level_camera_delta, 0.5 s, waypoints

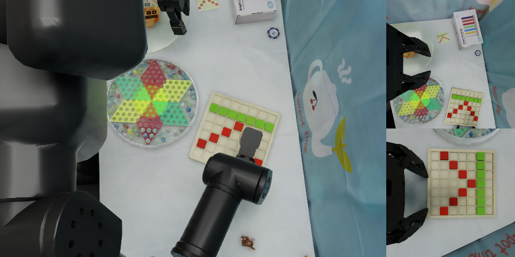R 117 1105 107, 4 99 12, 94 1 -34, 95. L -23 951 520, 20 98 -2, -13 0 -99, 49. Camera 1092, 0 98 22, 100 0 0

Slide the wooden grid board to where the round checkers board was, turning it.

R531499540504484498499 L500500500500500500501
